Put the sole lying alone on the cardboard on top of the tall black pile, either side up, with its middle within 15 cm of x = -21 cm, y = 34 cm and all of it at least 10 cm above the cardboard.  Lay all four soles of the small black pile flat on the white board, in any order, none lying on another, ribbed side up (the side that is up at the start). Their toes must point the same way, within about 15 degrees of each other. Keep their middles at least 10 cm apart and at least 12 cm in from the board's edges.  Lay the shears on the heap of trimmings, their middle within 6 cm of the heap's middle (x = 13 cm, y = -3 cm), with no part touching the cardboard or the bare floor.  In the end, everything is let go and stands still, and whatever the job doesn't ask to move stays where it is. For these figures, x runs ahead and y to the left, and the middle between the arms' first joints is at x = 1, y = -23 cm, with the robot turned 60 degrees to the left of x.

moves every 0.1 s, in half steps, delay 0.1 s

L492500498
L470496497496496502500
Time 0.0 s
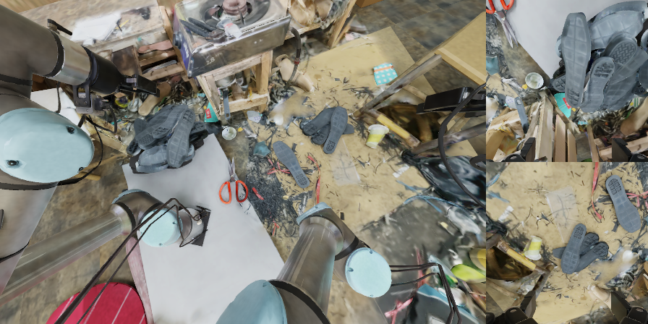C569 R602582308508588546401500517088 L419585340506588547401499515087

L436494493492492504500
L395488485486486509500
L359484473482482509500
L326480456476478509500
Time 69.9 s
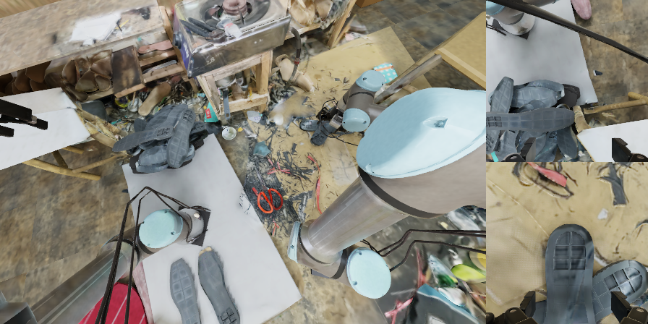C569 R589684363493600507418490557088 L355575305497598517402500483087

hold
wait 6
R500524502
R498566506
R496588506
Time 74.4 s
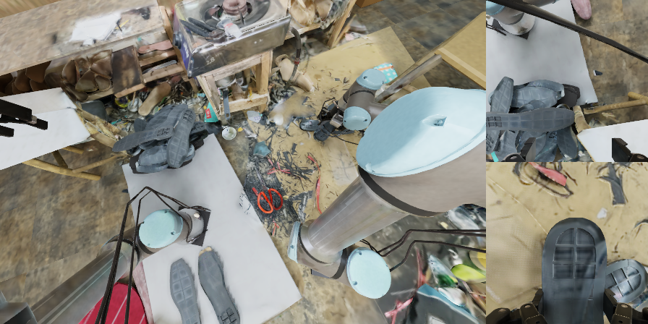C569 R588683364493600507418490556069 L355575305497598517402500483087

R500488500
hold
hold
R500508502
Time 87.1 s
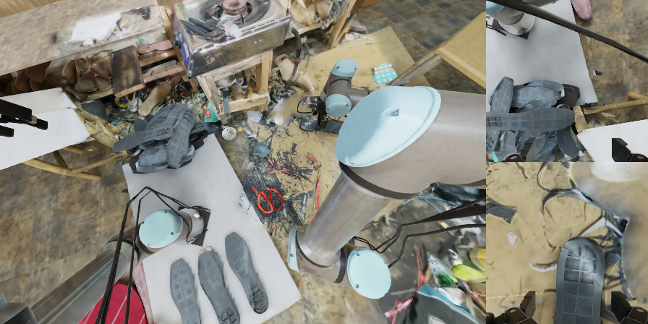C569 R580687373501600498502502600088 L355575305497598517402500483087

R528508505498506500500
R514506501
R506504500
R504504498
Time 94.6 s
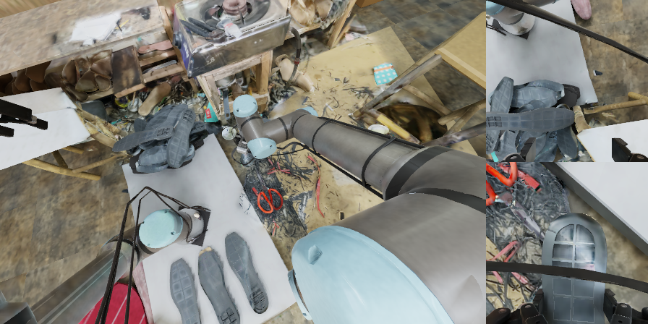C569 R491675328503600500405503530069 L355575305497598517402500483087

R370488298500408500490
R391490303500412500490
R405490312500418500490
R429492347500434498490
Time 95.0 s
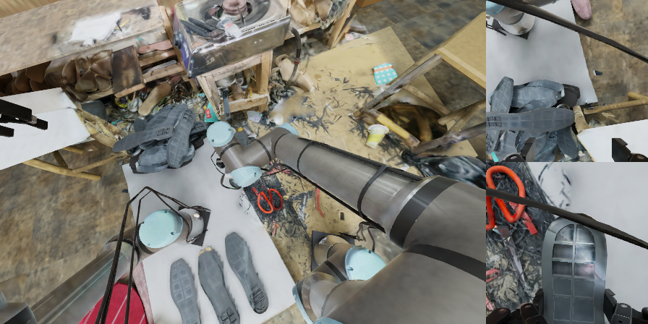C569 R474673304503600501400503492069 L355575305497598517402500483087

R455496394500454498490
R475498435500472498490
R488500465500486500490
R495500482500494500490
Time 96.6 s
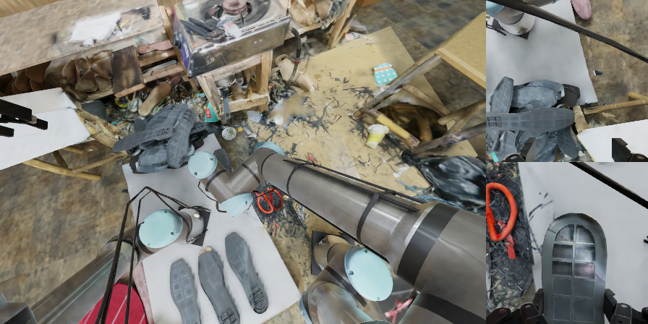C569 R463675284502600502408503461069 L355575305497598517402500483087

R440562409498456498490
R467536447500476500490
R485520473500488500490
R493510486
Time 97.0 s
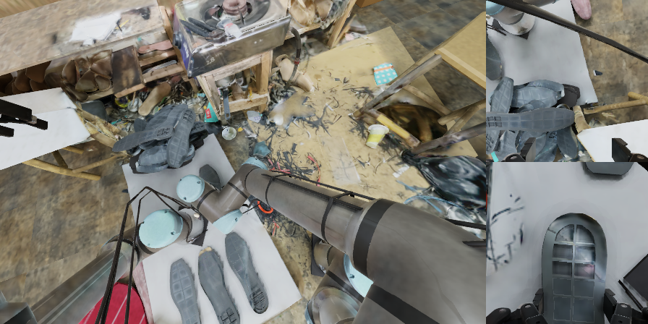C569 R455683272502600502418503443069 L355575305497598517402500483087

R498506494
R500504498
hold
hold
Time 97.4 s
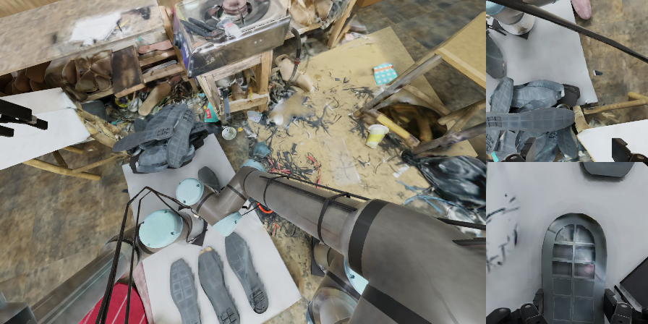C569 R454684270502600502419503441069 L355575305497598517402500483087

hold
R502498502500500500520
R502498502500500500520
R500486502500500500520
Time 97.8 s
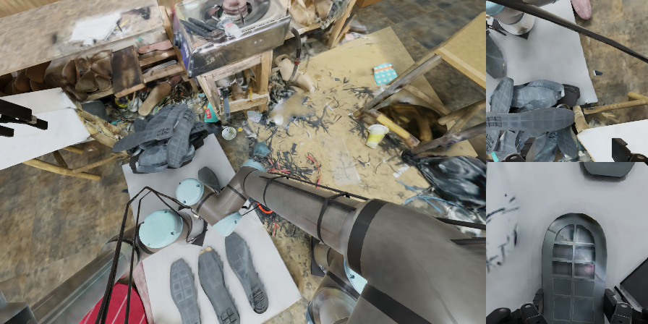C569 R454684270502600502419503441069 L355575305497598517402500483087

R500474502500500500520
R500446502500500500515
R498422502
R522412501
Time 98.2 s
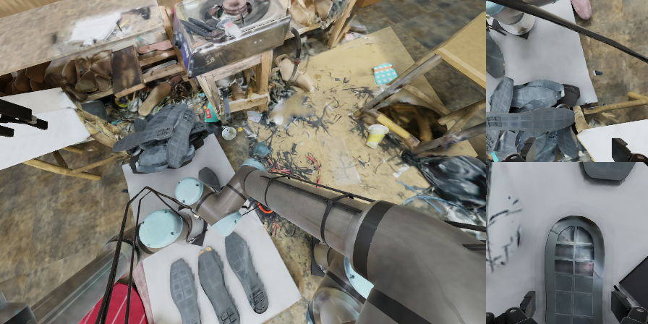C569 R455682270503600502419503441088 L355575305497598517402500483087

R548410498
R572414497
R588418494
R598420493
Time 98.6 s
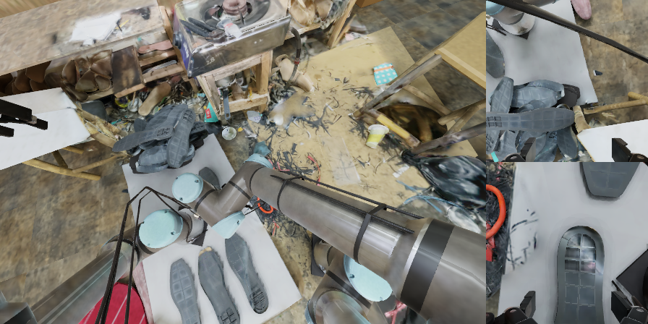C569 R459671270503600502419503441088 L355575305497598517402500483087

R602422493
R578440494
R554460495
R530478497
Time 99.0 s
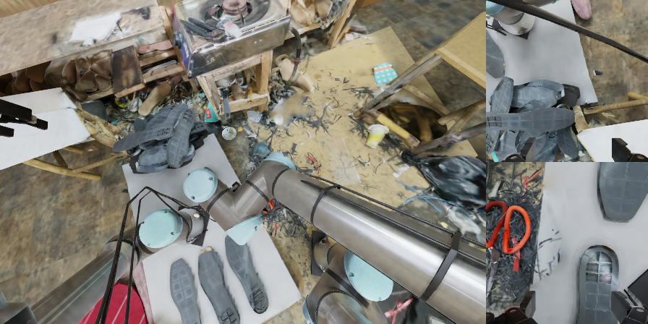C569 R470662270503600502419503441088 L355575305497598517402500483087

R516488499
R508494500
R504496500
hold
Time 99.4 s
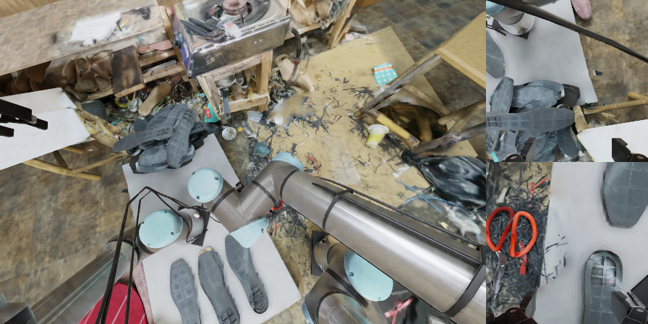C569 R473660269503600502419503441088 L355575305497598517402500483087

hold
hold
hold
hold
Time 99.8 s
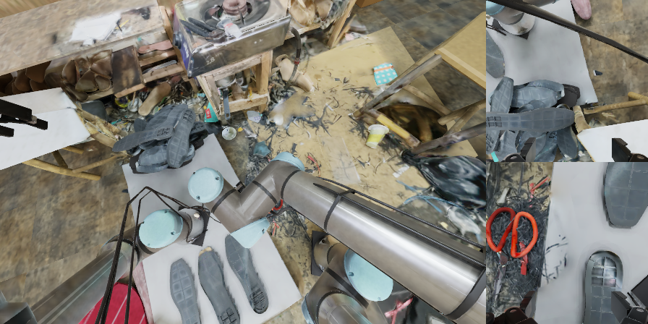C569 R473660269503600502419503441088 L355575305497598517402500483087

hold
hold
hold
hold
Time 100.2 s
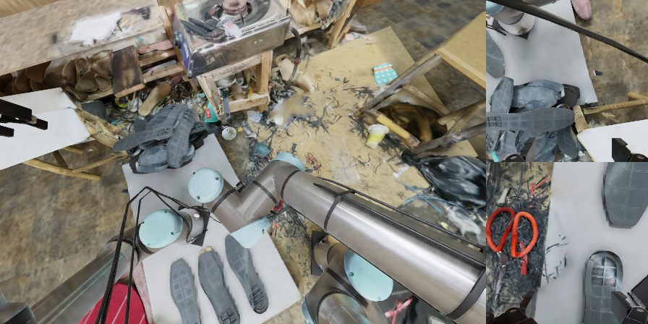C569 R473660269503600502419503441088 L355575305497598517402500483087

hold
hold
hold
hold
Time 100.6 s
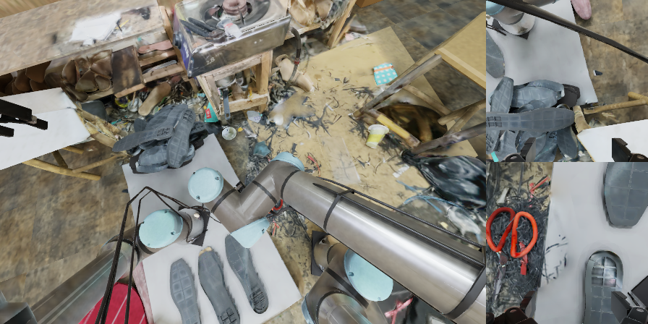C569 R473660269503600502419503441088 L355575305497598517402500483087

hold
hold
hold
hold
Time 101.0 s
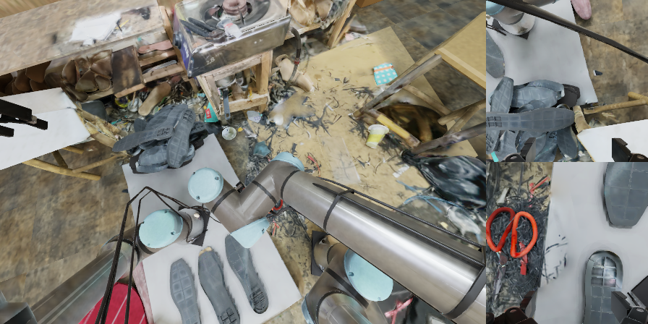C569 R473660269503600502419503441088 L355575305497598517402500483087

done
